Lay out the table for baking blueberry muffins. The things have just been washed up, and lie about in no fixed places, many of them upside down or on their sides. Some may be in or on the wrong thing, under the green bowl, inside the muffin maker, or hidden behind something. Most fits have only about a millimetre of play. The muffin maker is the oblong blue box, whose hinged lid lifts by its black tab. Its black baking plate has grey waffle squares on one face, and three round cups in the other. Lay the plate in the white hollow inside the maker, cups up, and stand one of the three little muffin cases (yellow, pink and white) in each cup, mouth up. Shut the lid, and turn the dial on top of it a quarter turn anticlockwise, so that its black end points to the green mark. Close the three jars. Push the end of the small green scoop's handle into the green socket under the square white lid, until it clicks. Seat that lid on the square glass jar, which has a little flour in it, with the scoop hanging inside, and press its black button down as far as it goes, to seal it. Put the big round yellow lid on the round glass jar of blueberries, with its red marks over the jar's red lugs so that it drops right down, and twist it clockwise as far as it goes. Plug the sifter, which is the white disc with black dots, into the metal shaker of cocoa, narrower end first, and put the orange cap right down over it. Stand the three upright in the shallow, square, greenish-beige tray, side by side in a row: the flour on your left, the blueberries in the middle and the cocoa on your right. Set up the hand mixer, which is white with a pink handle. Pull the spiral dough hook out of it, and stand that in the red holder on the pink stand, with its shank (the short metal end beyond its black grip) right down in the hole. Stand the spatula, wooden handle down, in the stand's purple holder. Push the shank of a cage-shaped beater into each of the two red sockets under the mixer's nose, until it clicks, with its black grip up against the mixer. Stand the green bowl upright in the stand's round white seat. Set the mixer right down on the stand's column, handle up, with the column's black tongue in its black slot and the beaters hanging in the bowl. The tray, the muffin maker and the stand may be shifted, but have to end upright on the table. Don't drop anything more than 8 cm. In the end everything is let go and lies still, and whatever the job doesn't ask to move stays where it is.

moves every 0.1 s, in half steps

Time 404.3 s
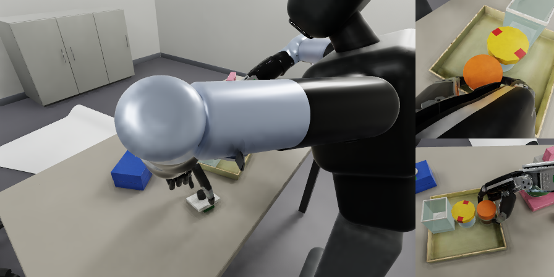C534 R517611430505570429400500493043e583554476 L493609362535593495446524581084e492527305

R498506501
R498506501
R500508500
R500506500
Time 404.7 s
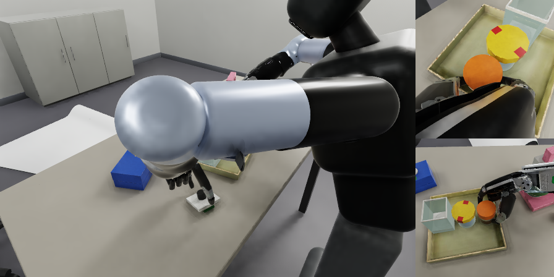C534 R516612430505570428400500493043e583555476 L493609362535593495446524581084e492527305

R500500500
hold
R500498500
hold
R500500500500500500522
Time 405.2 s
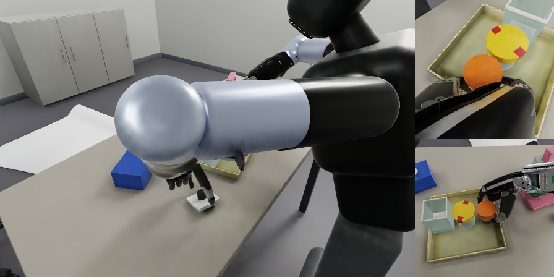C534 R516612430505570429400500493043e583555476 L493609362535593495446524581084e492527305

R502500499500500500522
R502500499500500500518
R501500502500500500506
hold
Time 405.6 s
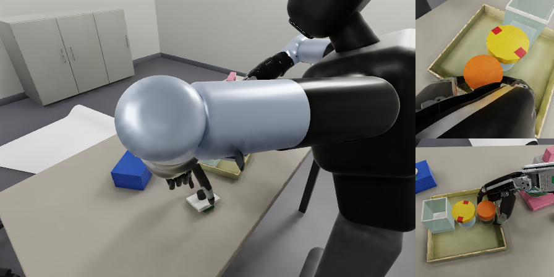C534 R517612430505570429400500493054e583555476 L493610362535593495446524581084e492527305

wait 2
L502504499
L504508499
L506516498498502501500
L508522497
L506520498
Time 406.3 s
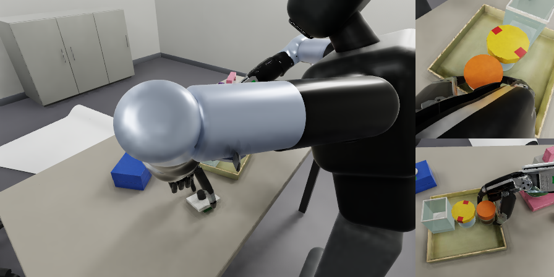C534 R517612430505570429400500493054e583555476 L495613361535593494447525581084e491529307

L504514499
L502506499500500500460
L500502500500500500460
L500502500500500500460
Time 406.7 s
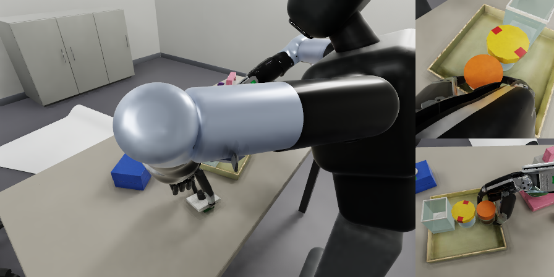C534 R517612430505570429400500493054e583555476 L495614361535593494447525581063e491529307

L500502500500500500460
L500502500500500500460
L500500500500500500460
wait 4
R499494506
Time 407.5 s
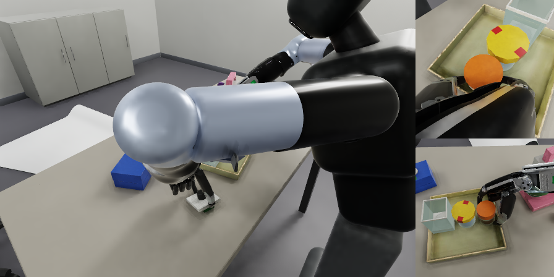C534 R517612430505570429400500493054e583554476 L495614361535593494447525581063e491529307

R498488511
R498474524
R496462532
R495442531
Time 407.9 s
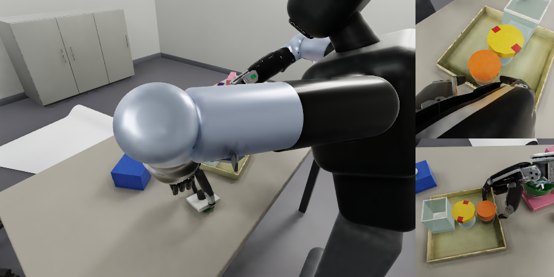C534 R517606435506570429400501493054e586551477 L495614361535593494447525581063e491529307

R496426525
R501408519504500502474
R509402516511500502474
R534426537532500504488
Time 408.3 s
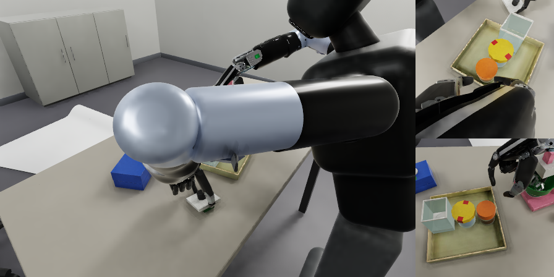C534 R517590439505573432400501493032e590543479 L495614361535593494447525581063e491529307

R556456561552500504500
R573482578567500504500e582458508
R581492585575500505500e588468503
R583496585575502505500
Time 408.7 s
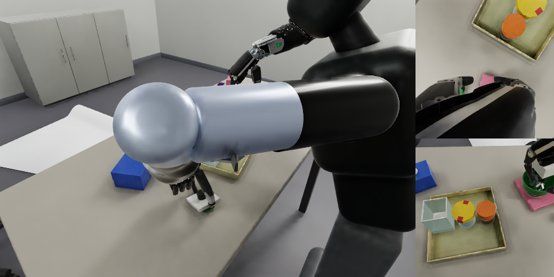C534 R534585458502598481400501494032e608533480 L495614361535593494447525581063e491529307

R582498586575502505500
R571518572562500504500
R559536558551500503500
R535570532528500502500
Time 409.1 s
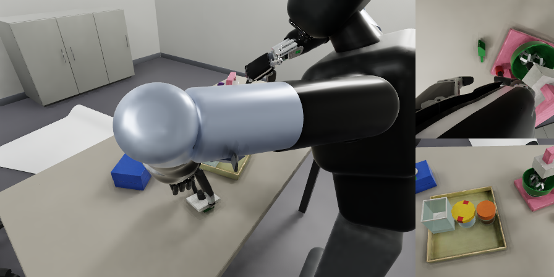C534 R547591473499597524400500495032e619530479 L495614361535593494447525581063e491529307

R515600511510500500500
R506602505
R502590503
R500558503
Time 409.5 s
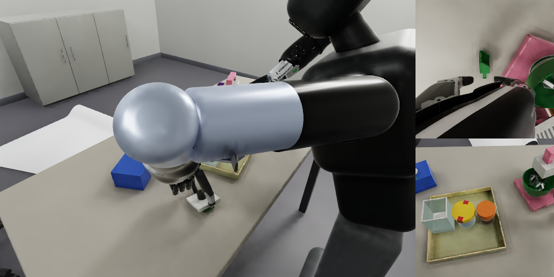C534 R548610474499596527400500495032e613535481 L495614361535593494447525581063e491529307

R500532503
R498512501
R499504498
hold
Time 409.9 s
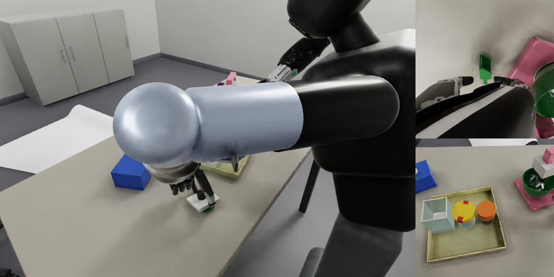C534 R548613475499596527400501495032e611537481 L495614361535593494447525581063e491529307

hold
R498504501
R498508501
R500518503
R499524506
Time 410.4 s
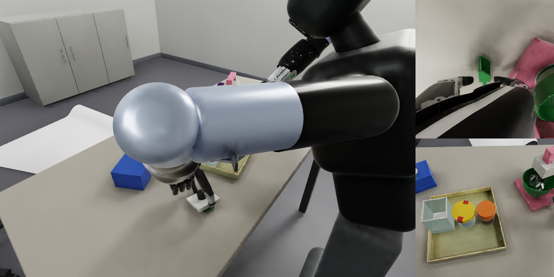C534 R548615475499596527400500495032e610538481 L495614361535593494447525581063e491529307

R501520504
R500512503
R498506501500500500469
R499502498500500500469
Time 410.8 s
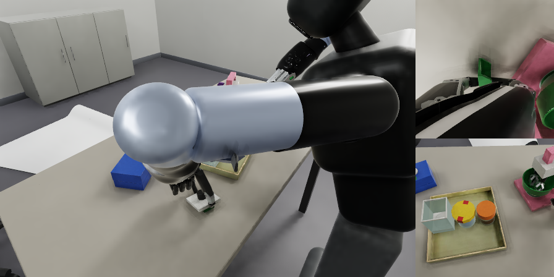C534 R548617476499596527400501495006e609539481 L495614361535593494447525581063e491529307

hold
hold
hold
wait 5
R500492500 L500492500
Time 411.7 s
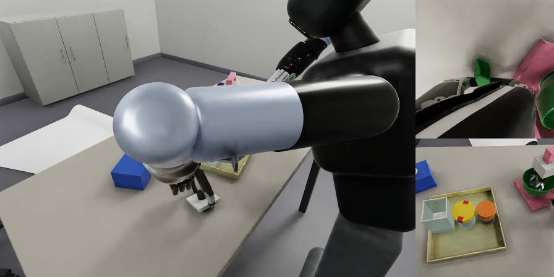C534 R548617476499596527400501495005e610538481 L495614361535593494447525581063e491529307

R500482500 L500484500
R499460498491502501498 L503466508509496496490
R496442495481500504498 L506450518516494491490
R491422491459500512498 L511444539535492480490
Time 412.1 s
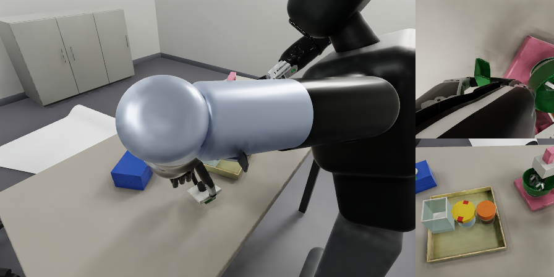C534 R548610475498598520400499494005e614536481 L496608363538592500446523581063e493526304

R490410483441500513498 L518444556552488470490
R487402485431500517498 L520446562560484464490
R486402483427500518498 L521446566562482460490
R486404483427500518498 L522448568562482460490
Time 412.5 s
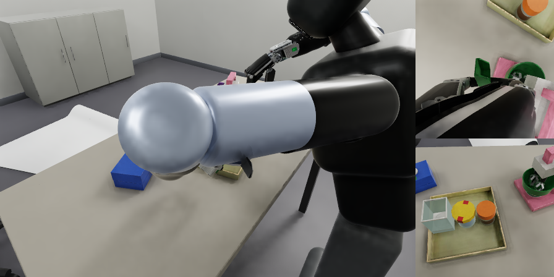C534 R545588469487591461401485498005e625533479 L501594378560565547439499579063e493529303

R487404482424498518498 L523448570565482461490
R487410482426498516498 L523450570564482459490
R486416478426500516498 L523450570562482460490e485566521
R478440459424498515498 L523448570562484460490e487578527
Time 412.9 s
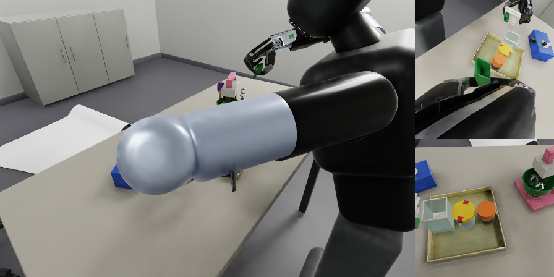C534 R542570463478552418404474509005e625535479 L505583393564516575426484566063e490539308

R471464442424498515498e475534513 L522448568566482458490
R464486425424498515498e462546515 L522452568562482460490
R462500416423496516498 L522454565559486462490
R463504411422494514498 L517464547542490472490
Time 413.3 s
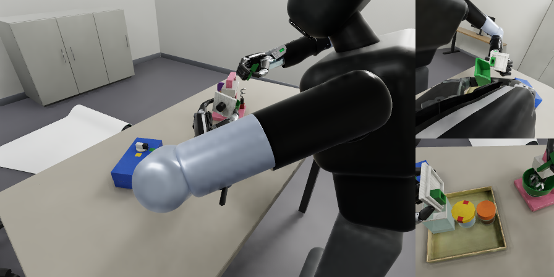C534 R534567447477496403407472523005e616544481 L510573407552464578415481548063e488556317

R462502409422496514498 L511478529527492483490e518568519
R459502409423496513498 L505490514514496492490e519550499
R460502410422496514498 L500500503
R464504420435496512498e437622467
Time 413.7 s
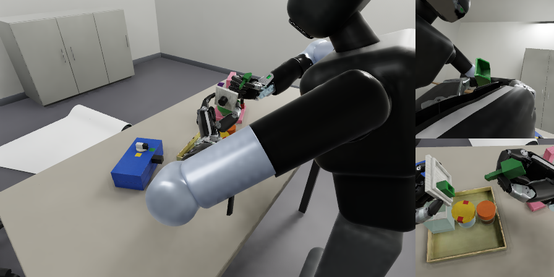C534 R526567428483443420409479535005e601561480 L511571410548455575412482544063e491564319

R467506427450496509498e453622455
R476504456470500507498 Le509514491
R486502473488500504498 Le510518490
R493500493e499524488
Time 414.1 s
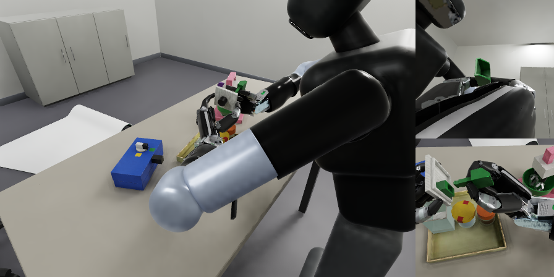C534 R522568419486428432409482537005e594576474 L511571410548455576412482544063e492566318

Re507520493
hold
hold
hold
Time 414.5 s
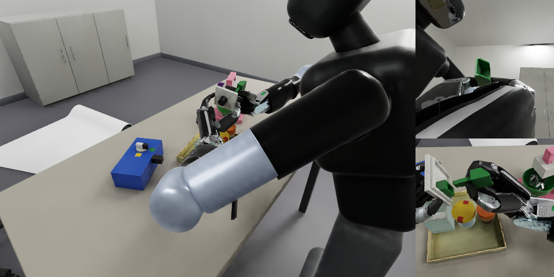C534 R522568419486428432409483538005e595578473 L511571410548455575412481544063e492566318

hold
hold
hold
hold
R499502498503500500498
